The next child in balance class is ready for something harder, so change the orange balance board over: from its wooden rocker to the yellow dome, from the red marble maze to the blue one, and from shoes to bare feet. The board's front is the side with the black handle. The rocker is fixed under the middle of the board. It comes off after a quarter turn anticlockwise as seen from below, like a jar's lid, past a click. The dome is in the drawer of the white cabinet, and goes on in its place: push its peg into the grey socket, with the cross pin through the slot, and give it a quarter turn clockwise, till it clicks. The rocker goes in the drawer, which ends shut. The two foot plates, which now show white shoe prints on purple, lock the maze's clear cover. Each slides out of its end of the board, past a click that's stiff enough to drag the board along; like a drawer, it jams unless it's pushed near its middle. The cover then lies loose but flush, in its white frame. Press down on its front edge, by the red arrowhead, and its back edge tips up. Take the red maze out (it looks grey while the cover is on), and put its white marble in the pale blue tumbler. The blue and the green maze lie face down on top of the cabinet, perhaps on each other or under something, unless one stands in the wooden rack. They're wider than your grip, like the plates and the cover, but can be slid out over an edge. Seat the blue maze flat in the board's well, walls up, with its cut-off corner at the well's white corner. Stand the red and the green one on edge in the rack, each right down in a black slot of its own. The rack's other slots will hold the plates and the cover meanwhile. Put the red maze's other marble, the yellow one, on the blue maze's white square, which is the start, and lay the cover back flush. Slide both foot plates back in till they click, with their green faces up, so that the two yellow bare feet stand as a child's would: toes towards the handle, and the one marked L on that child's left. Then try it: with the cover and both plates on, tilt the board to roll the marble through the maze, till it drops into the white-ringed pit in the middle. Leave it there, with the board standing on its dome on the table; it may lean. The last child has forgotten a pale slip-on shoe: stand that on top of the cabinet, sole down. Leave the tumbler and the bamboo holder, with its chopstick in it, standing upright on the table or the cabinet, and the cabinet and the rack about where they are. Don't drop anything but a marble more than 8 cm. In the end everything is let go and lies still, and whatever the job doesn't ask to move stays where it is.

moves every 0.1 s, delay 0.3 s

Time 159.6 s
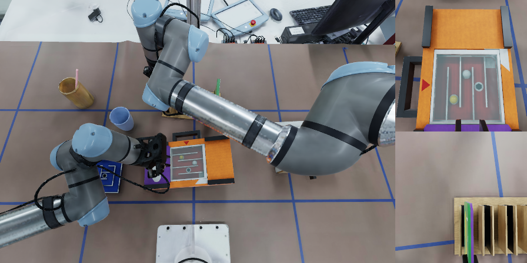C569 R472665360500600501600500490007 L477679288546589504508500400028

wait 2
R501504501
R500509502
R500514502
R501518502
R500518501
R499517501
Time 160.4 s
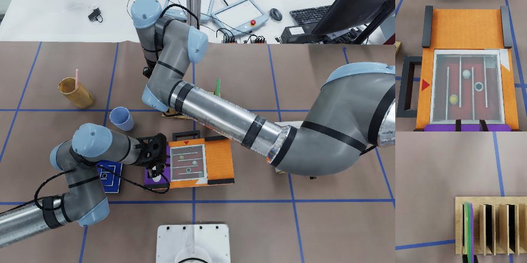C569 R471666360500600501600500490007 L477679288546589504508500400028

R499514500
R499513500
R499512500
R499511501
R499511501
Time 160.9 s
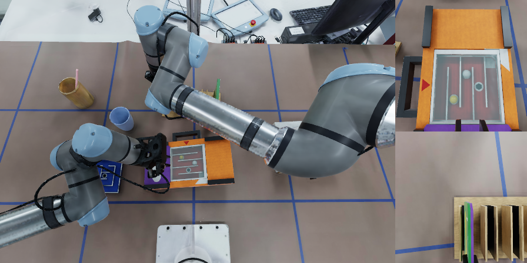C569 R471671360500600501600500490007 L477679288546589504508500400028

R500511501
R500510500
R500509500
R499508500
R499507500
